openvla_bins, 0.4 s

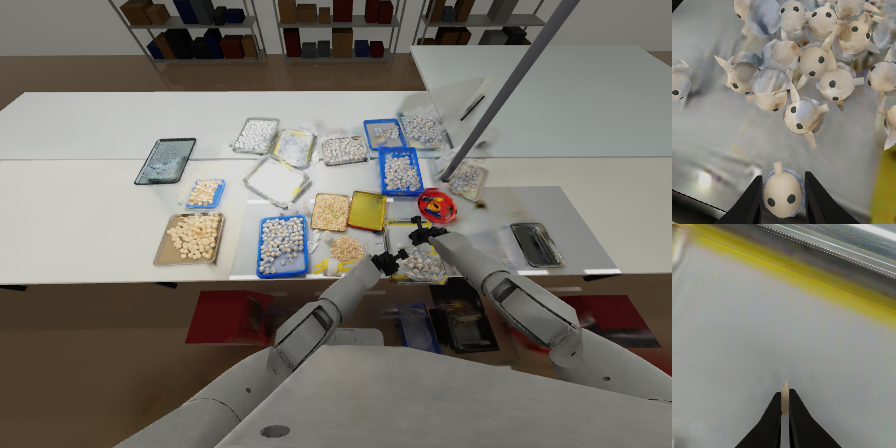R 399 65 1063, -25 4 97, 91 -32 25, 5. L 294 194 986, 66 13 74, 35 82 -45, 25. Base. Head 0 62. Camera 983, 0 -48 -88

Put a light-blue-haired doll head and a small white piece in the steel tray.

128 126 128 129 129 128 62 130 127 126 128 129 128 108 128 128 128 128 128
